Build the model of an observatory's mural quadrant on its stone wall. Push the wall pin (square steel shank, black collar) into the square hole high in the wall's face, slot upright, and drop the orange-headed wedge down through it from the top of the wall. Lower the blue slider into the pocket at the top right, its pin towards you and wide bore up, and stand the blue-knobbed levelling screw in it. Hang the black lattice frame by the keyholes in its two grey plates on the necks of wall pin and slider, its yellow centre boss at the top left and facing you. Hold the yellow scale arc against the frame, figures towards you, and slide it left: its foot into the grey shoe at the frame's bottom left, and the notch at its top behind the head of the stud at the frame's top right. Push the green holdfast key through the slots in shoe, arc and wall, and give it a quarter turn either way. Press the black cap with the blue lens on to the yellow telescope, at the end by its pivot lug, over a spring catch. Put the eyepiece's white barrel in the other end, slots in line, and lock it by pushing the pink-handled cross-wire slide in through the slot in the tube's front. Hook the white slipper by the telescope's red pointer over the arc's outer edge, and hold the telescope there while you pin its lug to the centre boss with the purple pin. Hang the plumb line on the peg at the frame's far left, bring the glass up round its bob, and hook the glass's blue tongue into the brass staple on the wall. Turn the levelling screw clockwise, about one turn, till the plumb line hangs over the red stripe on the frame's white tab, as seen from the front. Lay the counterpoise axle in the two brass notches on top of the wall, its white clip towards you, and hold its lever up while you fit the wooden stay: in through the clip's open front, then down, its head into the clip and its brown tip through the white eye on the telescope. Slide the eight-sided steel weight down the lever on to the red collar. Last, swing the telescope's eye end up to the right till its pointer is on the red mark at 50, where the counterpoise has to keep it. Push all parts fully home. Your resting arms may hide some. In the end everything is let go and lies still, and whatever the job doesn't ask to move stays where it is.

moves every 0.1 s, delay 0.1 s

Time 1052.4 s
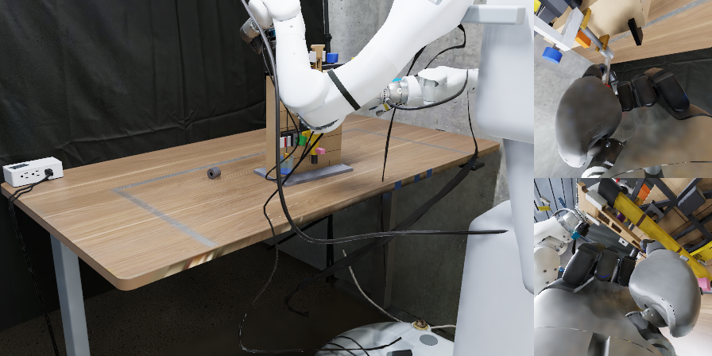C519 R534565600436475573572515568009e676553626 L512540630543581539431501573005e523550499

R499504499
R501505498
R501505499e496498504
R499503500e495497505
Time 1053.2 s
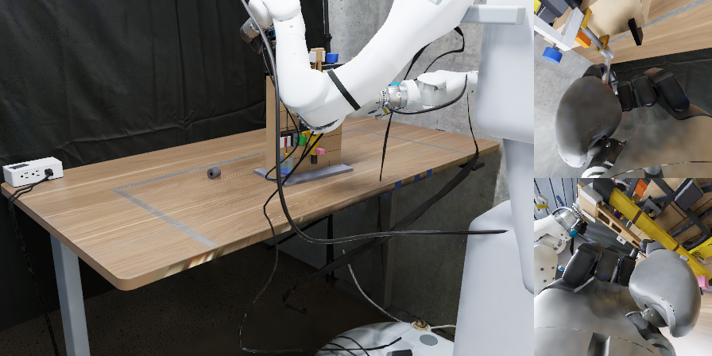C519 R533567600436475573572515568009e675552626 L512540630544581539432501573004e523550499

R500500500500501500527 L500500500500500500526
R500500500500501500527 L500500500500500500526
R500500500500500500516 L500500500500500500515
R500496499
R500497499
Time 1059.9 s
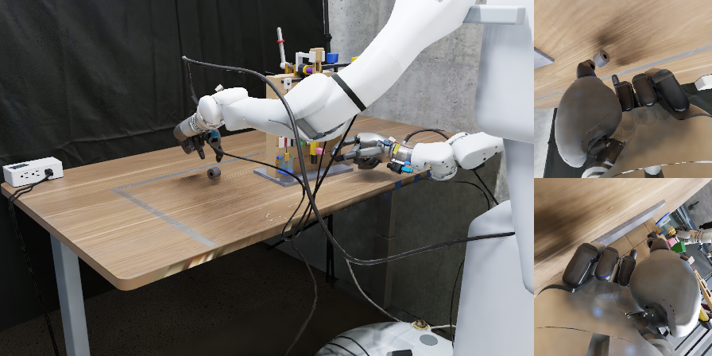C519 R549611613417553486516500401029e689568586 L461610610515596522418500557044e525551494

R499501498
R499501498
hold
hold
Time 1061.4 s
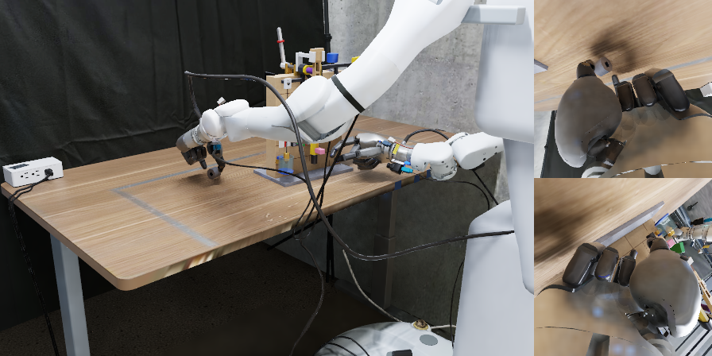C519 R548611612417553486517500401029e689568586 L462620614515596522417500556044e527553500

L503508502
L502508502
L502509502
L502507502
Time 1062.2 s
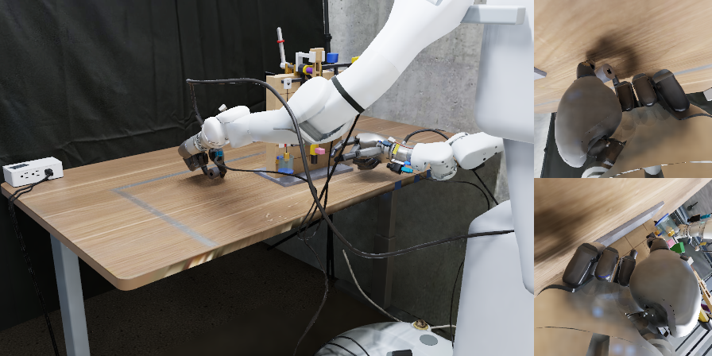C519 R548611612417553486517500401029e689568586 L463624615515596522417501556038e527554502

L503500504501500499465
L502501502500500500472
L501501501500500500475
L502501501500500500475
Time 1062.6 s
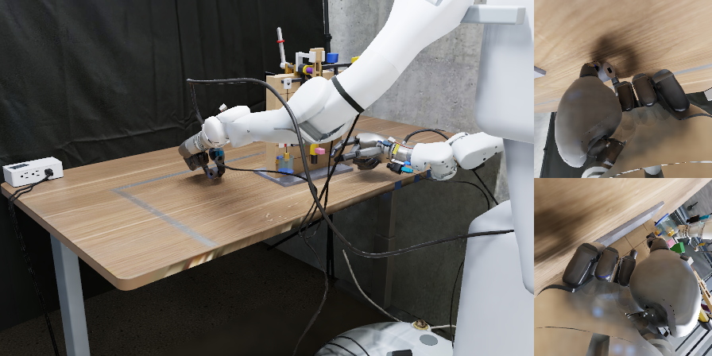C519 R548611612417553486517500401029e689568586 L463623615515596522417500556028e527554502

L502501500500500500475
L502501500
hold
hold
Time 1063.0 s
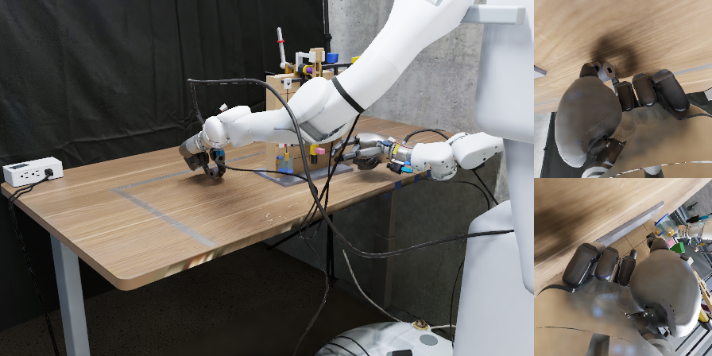C519 R548611612417553486517500401029e689568586 L463623616515596522417500556028e527554502

hold
L500487500
L500473500
L499462501500501502490
L499460500500502504490
L504455499498506509490
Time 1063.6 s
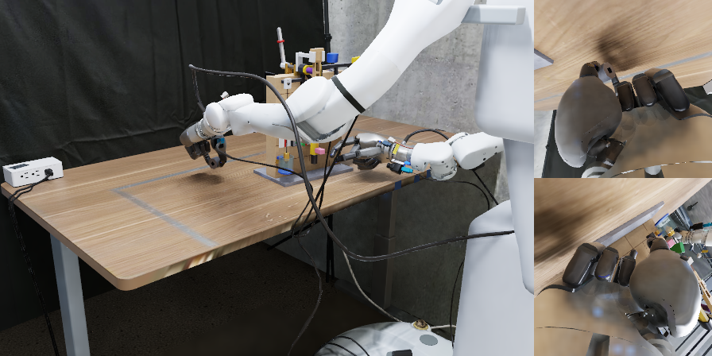C519 R548611612417553486517500401029e689568586 L465610616513597520419499558028e526552497

L508450499496509513490
L510446500496510515490
L511447500495510516490
L511449501495511517490
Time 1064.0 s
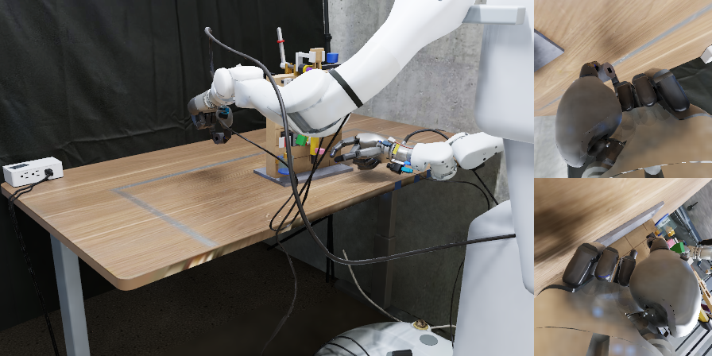C519 R548611612417553486517500401029e689568586 L470591615495599512429488569028e522547491

L511449503495511517490
L511450504495511517490
L512451505495511517490
L512451506495511517490
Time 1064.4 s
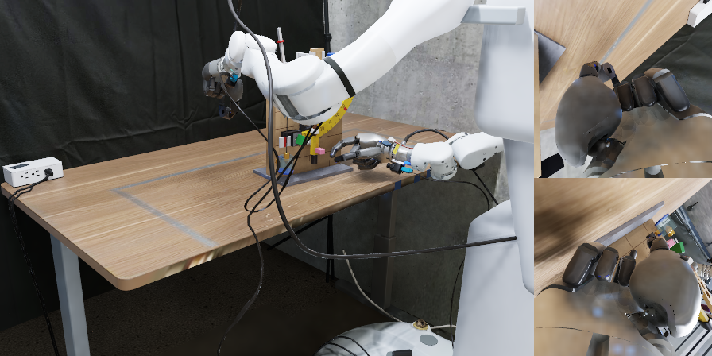C519 R548611612417553486517500401029e689568586 L474575616476597507442480579028e518541489

L512451507495511517490
L512450508495510517490
L512448508495510517490
L513447509495511517490
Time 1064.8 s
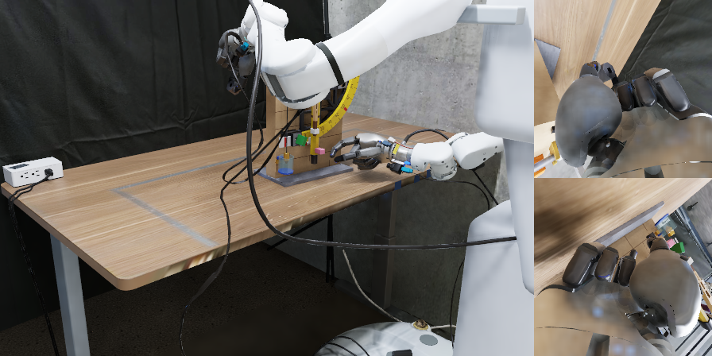C519 R548611612417553486517500401029e689568586 L480558618456590504460476589028e513534492

L513445508495510517490
L514445508495510517490
L516445508496510518490
L518447508496510518490
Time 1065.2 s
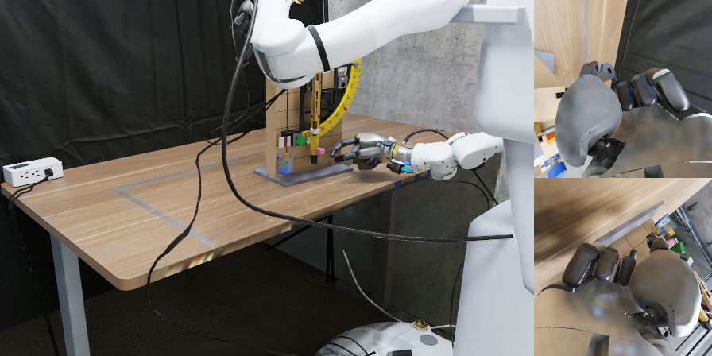C519 R548611612417553486517500401029e689568586 L486539620437577504479477595028e509526497

L520450508496510518490e489473517
L522455508496510518490e490474516
L524460507496510518490
L524471507497509516490
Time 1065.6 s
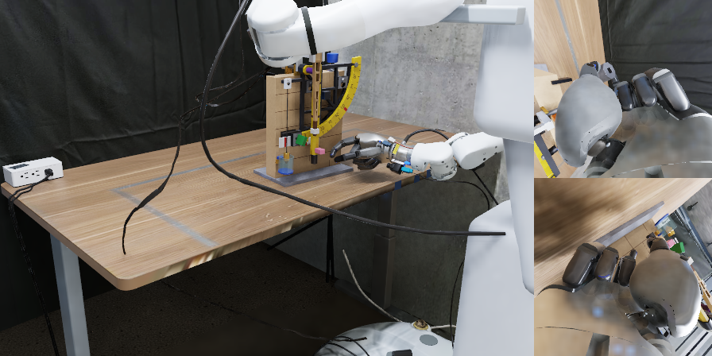C519 R548611612417553486517500401029e689568586 L494523623421561510497481598028e505518503

L523480507498508514490
L519488506498506511490
L511493503499504506490
L508496503499503505490
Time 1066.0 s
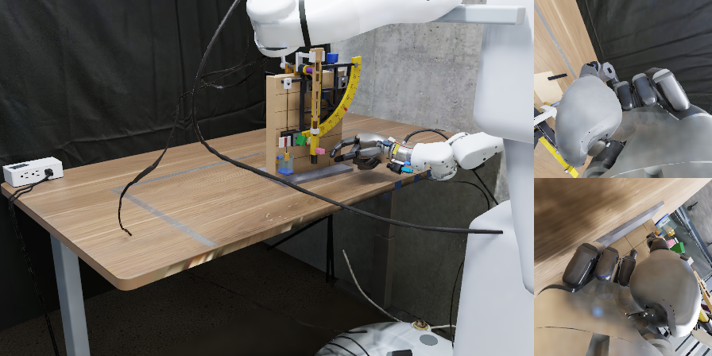C519 R548611612417553486517500401029e689568586 L502518625414549516509484598028e504515507

L509498503499503506490
L511498503500503506490
L509499502500502505490e498493500
L507499502499502504490e498492500
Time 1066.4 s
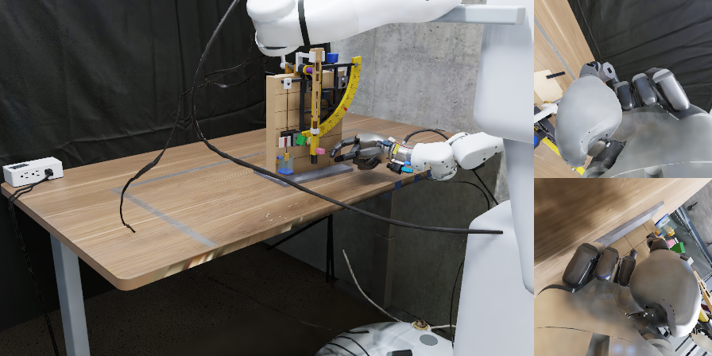C519 R548611612417553486517500401029e689568586 L506518626412543518514486598028e504515509

L506498502499502504490
L506497502500502505490
L507498502500502504490
L504499501
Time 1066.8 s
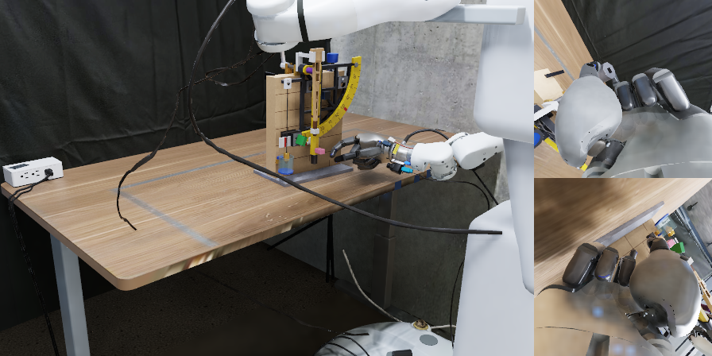C519 R548611612417553486517500401029e689568586 L508518627410538521517488598028e504513509

L500498500
L499498499
L499498499
L498498500
L498498500
L498498500
hold
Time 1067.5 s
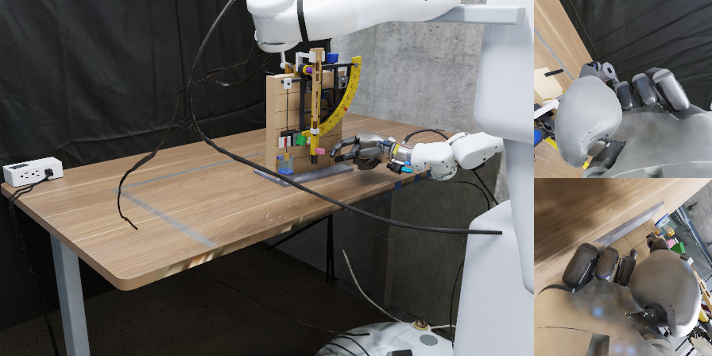C519 R548611612417553486517500401029e689568586 L508518627410538521518488598028e504513510

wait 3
L499503500500500499490
L499506500499500498490
L500506501
L502504501
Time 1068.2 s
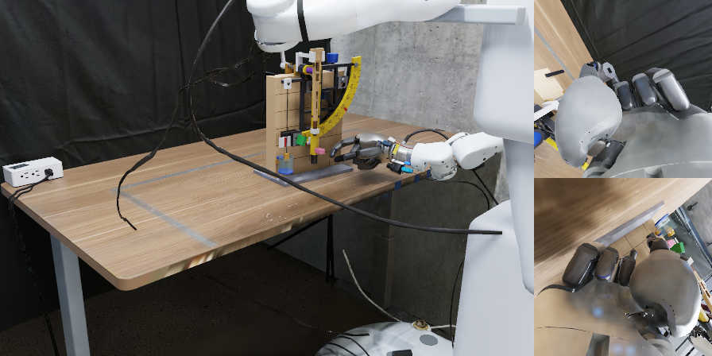C519 R548611612417553486517500401029e689568586 L508519627410539520517488598028e504514509

L503504500
L503504500
L502504500
L501504499
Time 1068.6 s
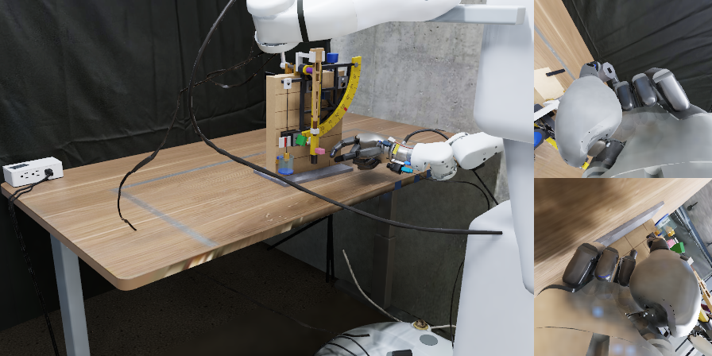C519 R548611612417553486517500401029e689568586 L508520627410539520517488598028e504514509

L500504500e499496496
L500504501e499496497
L501503502
L503502502
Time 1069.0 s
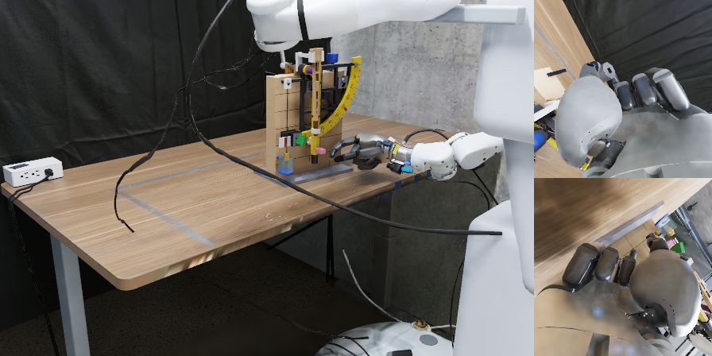C519 R548611612417553486517500401029e689568586 L507521627410539520517488598028e504513508

L503503501
L503503500
L503505500
L503508500
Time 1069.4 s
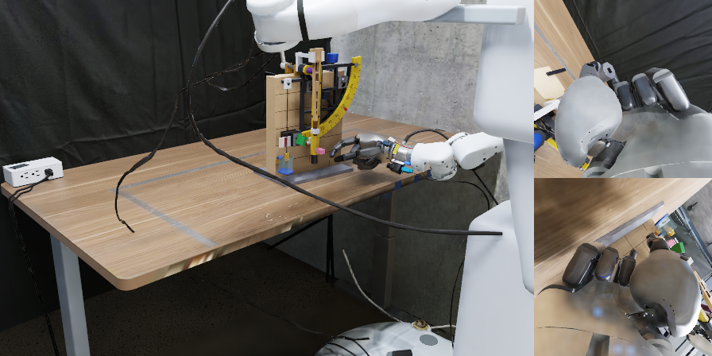C519 R548611612417553486517500401029e689568586 L508522627410539520517488598028e504514508

L502507500
L502504500
L502502500
L502501500
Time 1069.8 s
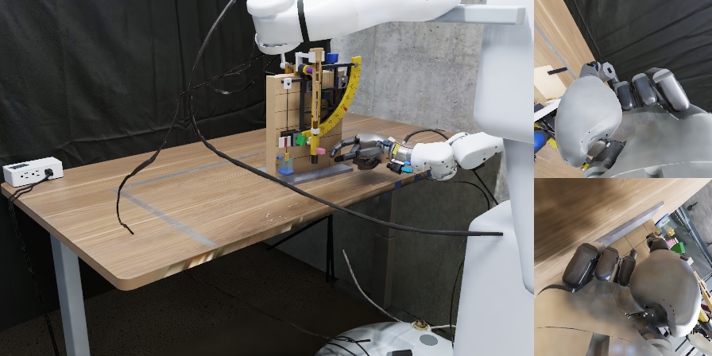C519 R548611612417553486517500401029e689568586 L509523627410539520517488598028e504515508

L502501500
L502501500
L501501500
L501501500
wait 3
L501504501
L501507501
L502509501
L502509501
L502508500
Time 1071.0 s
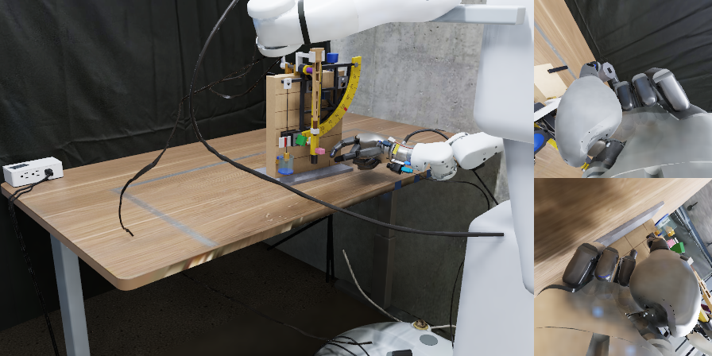C519 R548611612417553486517500401029e689568586 L509525628410539520517487598028e505516508

L502509500
L502509500
L502509500
L502510500
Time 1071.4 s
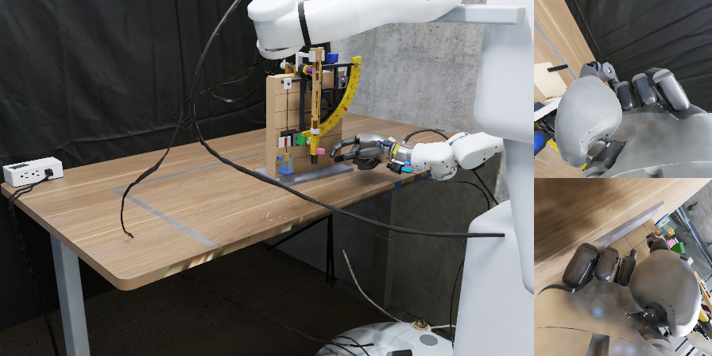C519 R548611612417553486517500401029e689568586 L509526628410539521517487598028e505517508

L502509499
L501507499
L501505499
hold
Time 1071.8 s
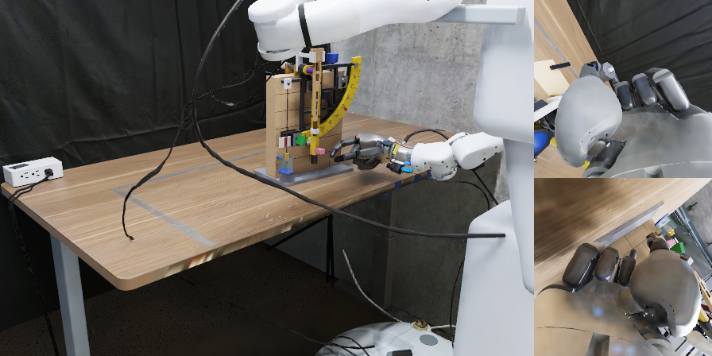C519 R548611612417553486517500401029e689568586 L510528628410539521517488598028e505517508

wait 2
L499501500500499500523
L499501500500500500523
L500501500500500500518
hold
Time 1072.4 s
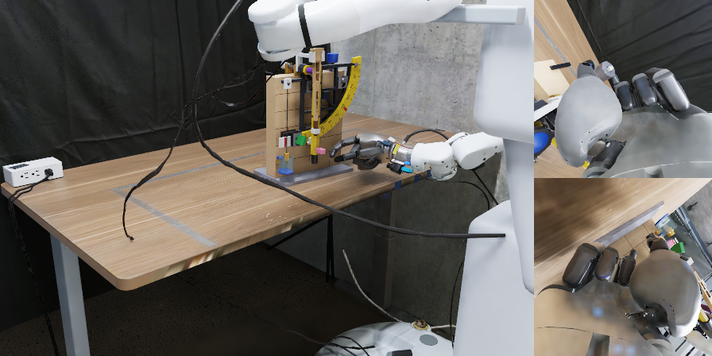C519 R548611612417553486517500401029e689568586 L509528628410539521517488598045e505517508

hold
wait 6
L512495497
L525489494
L532485492502500496500
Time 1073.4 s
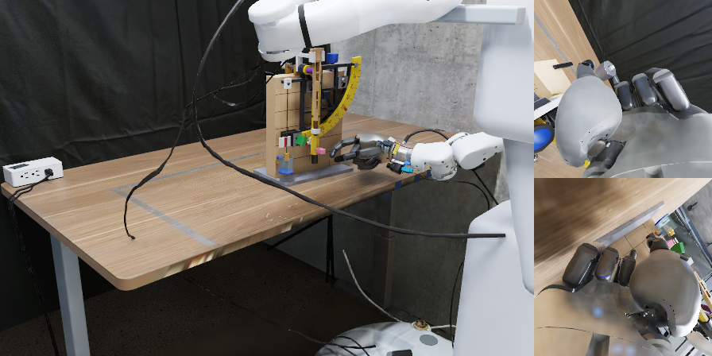C519 R548611612417553486517500401029e689568586 L513527626410540519516489598045e505518509

L531484490504499492500
L520487488506497487500
L512492487507497483500e498494481
L503496485507496482500e497493472
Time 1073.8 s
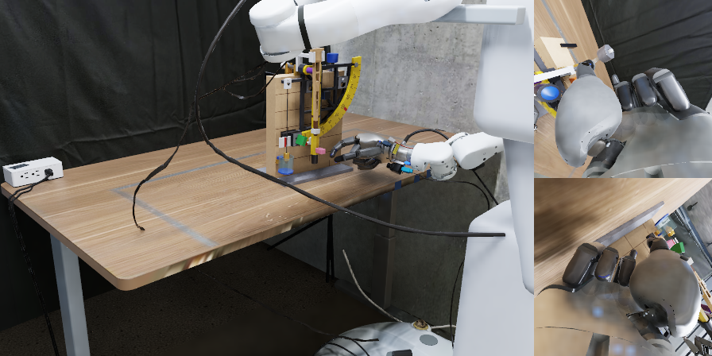C519 R548611612417553486517500401029e689568586 L523523622419555520510479597045e505518508

L500496485507495483500
L499498486507495482500
L498500487507496482500
L495501487507495482500
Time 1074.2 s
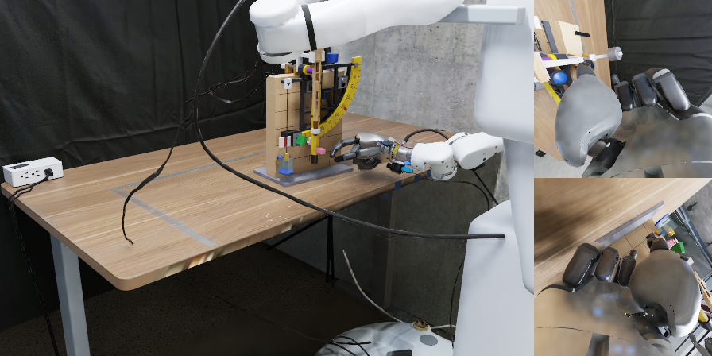C519 R548611612417553486517500401029e689568586 L524522617434572522498469595045e506518496

L494502487506495482500
L493504487506495483496e508494462
L491504487507495483500e511493460
L490507487507495483500
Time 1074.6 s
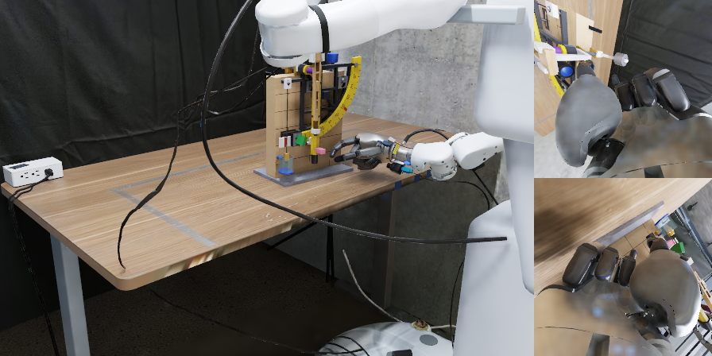C519 R548611612417553486517500401029e689568586 L522523612456586527481462590044e510516481

L489509487506495482500
L489511486505494482500
L488510486506494483500e520523476
L489512485506494483500e523541482
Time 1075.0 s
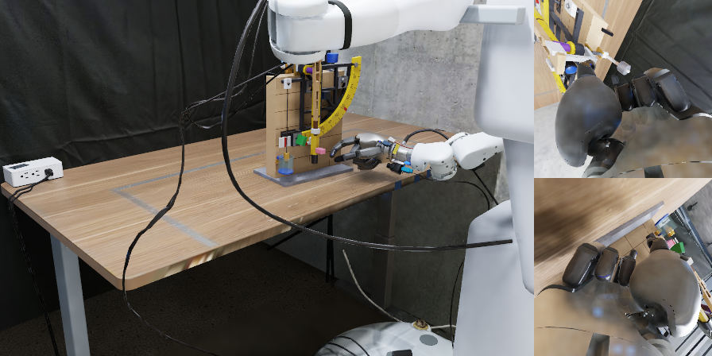C519 R548611612417553486517500401029e689568586 L519525608474591532468460586044e516518470

L491515485506494480500
L492515485505494480500
L492514484505494481500
L493515484505493481500
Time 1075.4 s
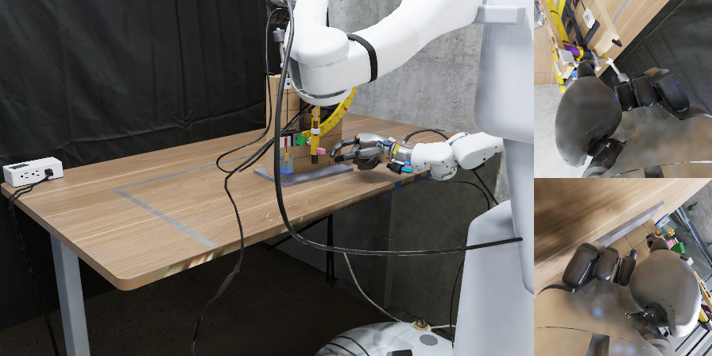C519 R548611612417553486517500401029e689568586 L516532601499592539449466579044e527534464

L494516484505493481500
L497517483504493481500
L498518482504492481500
L501519481503492481495
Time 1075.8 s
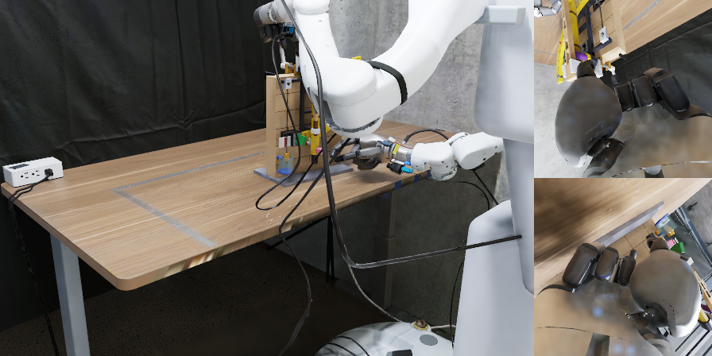C519 R548611612417553486517500401029e689568586 L515537596516588544435476572044e537544459

L503521481503492481495
L505523482503492481500
L507525482502492481500
L509528484502491482500
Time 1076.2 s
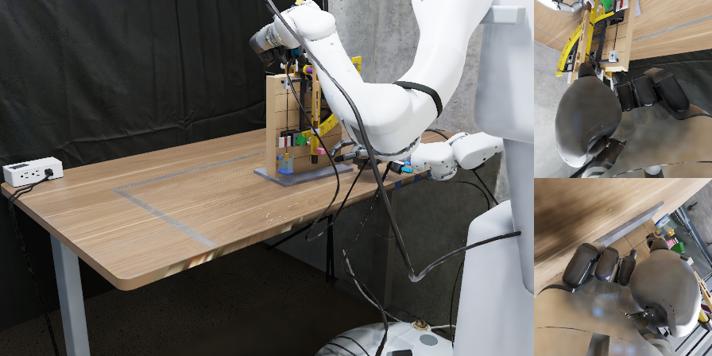C519 R548611612417553486517500401029e689568586 L517547589534580550423493564039e551551455

L510529485502490482500
L512533488502490482500
L512536492502490482500
L510538497503490483495e540511502
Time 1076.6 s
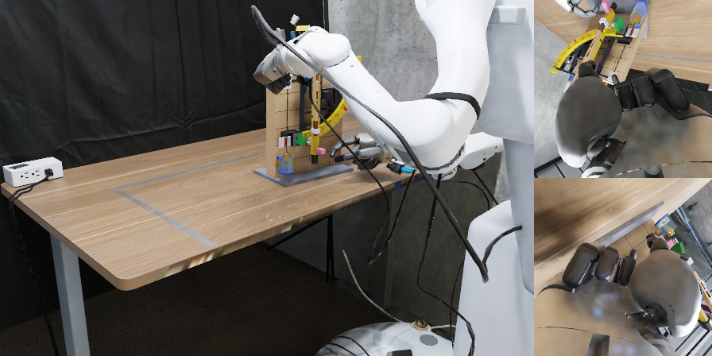C519 R548611612417553486517500401029e689568586 L520559584544568558415511552039e567556452

L509538500503490484495e538511506
L506527501502494489500
L504526505503494490500
L500526507504492490500
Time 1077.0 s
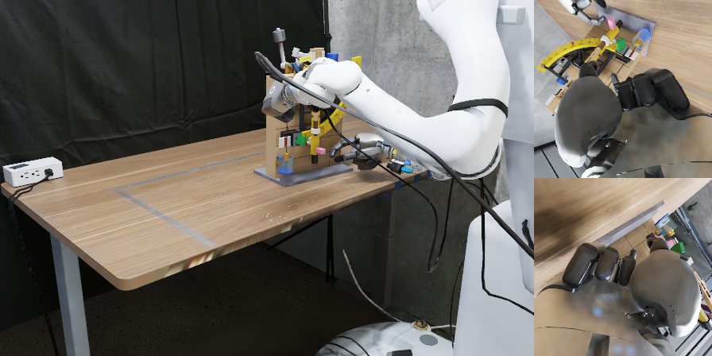C519 R548611612417553486517500401029e689568586 L522570585548558566413523543034e579559454

L503529507503493489500
L502522507503494492500
L501517506502495494500
L501514505502496495500
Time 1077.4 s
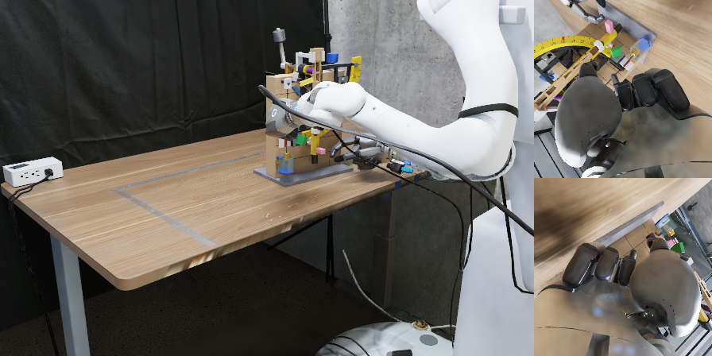C519 R548611612417553486517500401029e689568586 L523580587548549572413532536034e585561457

L500511505502497496500
L499509504501498497500
L499506504501498498500
L498505504502498498500
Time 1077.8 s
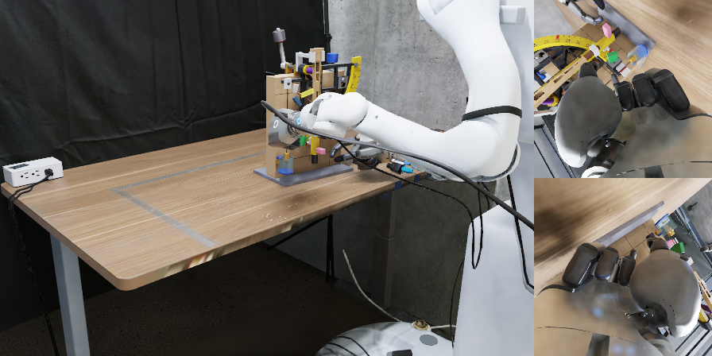C519 R548611612417553486517500401029e689568586 L523584588548546575413536533034e587562459

L499506503502498497500
L499506503501498497500
L499503503
L499500502
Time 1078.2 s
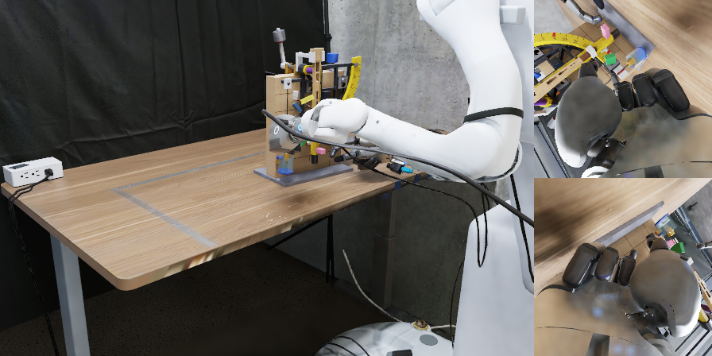C519 R548611612417553486517500401029e689568586 L523587589548543576414539532034e588563460

L498499501
L498499501
L498499501
L499499501
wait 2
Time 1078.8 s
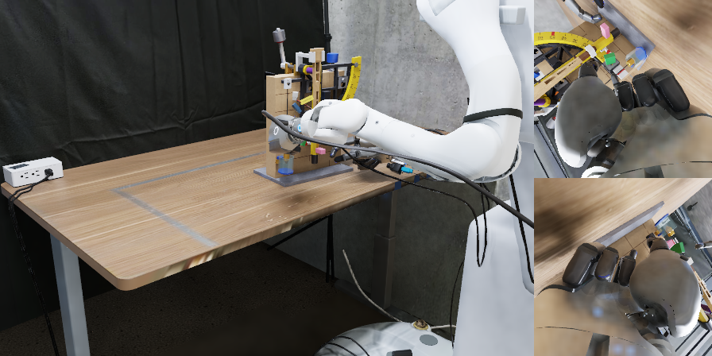C519 R548611612417553486517500401030e688568586 L522587589548543576414539532034e588563460

hold
R488501497
R479502496500499500500
R481501496
R484501497
R485502496
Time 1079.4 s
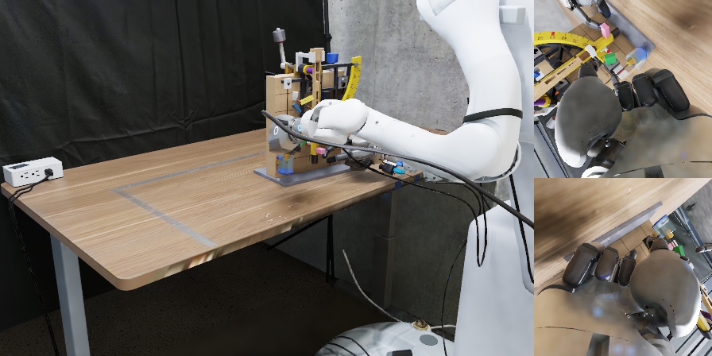C519 R542612611417553485517500402030e683570586 L522587590548543576413539532034e588563460

R486500496
R492500498
R493501499
R493502498e493503493
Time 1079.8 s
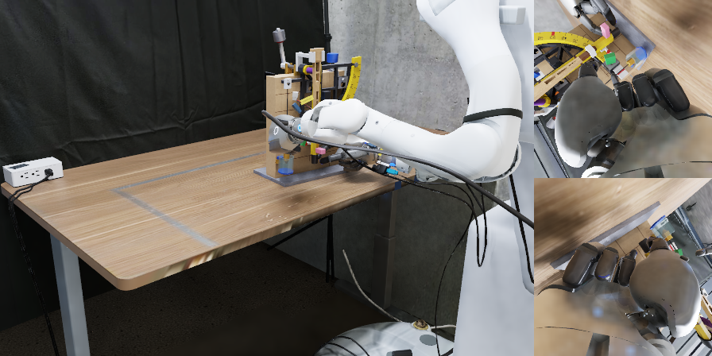C519 R538612611417553485517500402030e680571585 L522587590548543577413539532034e588563460

R492501498e493503492
R493501499
R496501500
R497500500
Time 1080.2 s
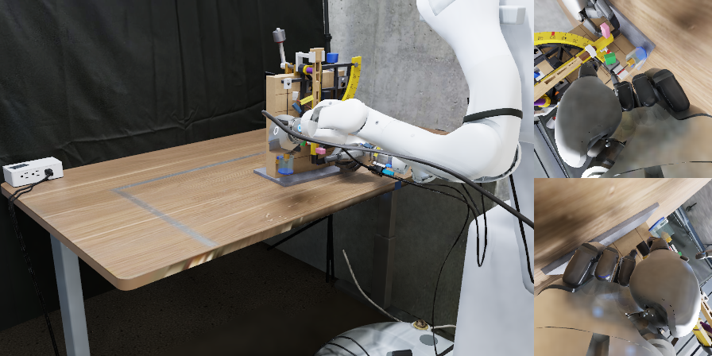C519 R535612610417553485518500402030e677572583 L522587590548543577413539532034e588563460

hold
R498499499500499500488
R497498499500499500488
R497499500501500500486
